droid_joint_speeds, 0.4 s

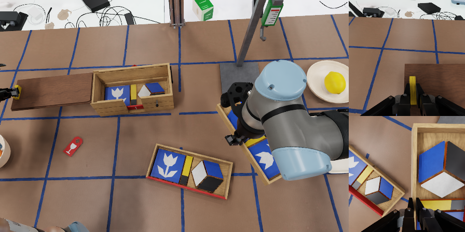R joints 98 -95 124 -119 -91 343, 384 -183 157, -1 0 -100, 43 -90 -1, 7. L joints -49 -108 -125 -3 67 29, 600 584 135, 64 5 -77, 8 -100 0, 13. Camera 177 -12 798, 42 4 -91, -2 -100 -5

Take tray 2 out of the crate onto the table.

[-0.14, -0.08, 0.08, 0.01, 0.00, -0.03, 1.00, 0.00, 0.00, 0.00, 0.00, 0.00, 0.00, 1.00]
